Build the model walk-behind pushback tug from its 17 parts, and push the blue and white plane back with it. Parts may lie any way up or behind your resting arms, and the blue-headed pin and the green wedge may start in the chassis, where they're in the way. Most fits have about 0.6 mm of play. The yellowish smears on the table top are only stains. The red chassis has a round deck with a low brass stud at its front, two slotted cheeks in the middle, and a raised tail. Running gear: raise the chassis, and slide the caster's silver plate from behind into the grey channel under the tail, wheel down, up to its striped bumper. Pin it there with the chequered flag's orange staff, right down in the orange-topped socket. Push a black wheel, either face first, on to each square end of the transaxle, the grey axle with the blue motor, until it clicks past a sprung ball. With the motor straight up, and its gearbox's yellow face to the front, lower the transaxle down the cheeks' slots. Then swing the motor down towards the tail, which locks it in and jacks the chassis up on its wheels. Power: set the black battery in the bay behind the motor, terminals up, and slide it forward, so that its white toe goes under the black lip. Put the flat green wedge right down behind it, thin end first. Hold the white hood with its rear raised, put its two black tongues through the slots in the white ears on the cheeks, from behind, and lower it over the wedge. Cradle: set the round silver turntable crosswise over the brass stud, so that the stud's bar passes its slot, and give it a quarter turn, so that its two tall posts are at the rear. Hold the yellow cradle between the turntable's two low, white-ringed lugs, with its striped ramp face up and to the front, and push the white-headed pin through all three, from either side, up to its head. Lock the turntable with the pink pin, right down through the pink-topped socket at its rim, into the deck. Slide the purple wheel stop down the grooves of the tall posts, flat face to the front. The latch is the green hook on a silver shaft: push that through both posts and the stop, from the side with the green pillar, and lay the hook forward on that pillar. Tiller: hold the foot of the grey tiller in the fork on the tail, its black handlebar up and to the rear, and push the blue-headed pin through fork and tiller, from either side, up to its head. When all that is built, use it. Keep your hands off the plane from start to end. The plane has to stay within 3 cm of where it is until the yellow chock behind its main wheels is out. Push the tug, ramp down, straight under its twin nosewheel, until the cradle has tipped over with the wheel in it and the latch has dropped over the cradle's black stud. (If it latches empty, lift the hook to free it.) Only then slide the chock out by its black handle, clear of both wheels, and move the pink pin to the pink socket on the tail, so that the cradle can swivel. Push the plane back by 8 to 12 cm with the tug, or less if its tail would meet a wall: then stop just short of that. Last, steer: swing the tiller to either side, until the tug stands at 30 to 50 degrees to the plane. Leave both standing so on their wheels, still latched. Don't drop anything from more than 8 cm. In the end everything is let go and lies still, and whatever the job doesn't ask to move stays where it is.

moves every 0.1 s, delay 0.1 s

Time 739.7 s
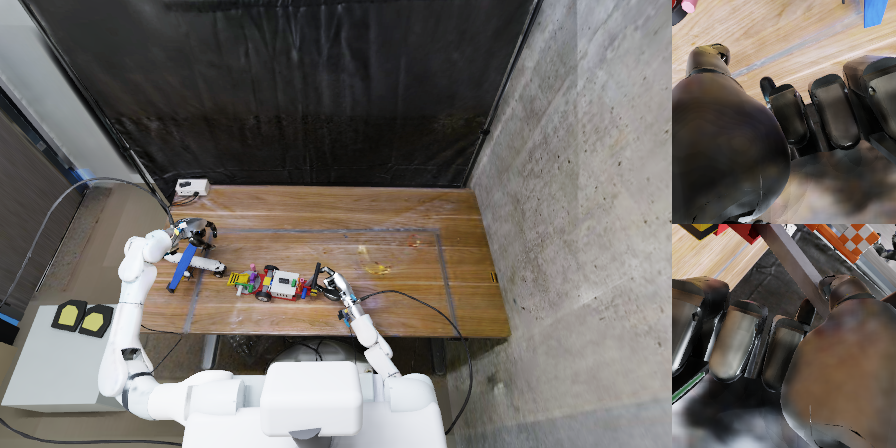C556 R484805389403509522477496403011e568791264 L393782413533594496484510598038e370748293

hold
hold
hold
hold
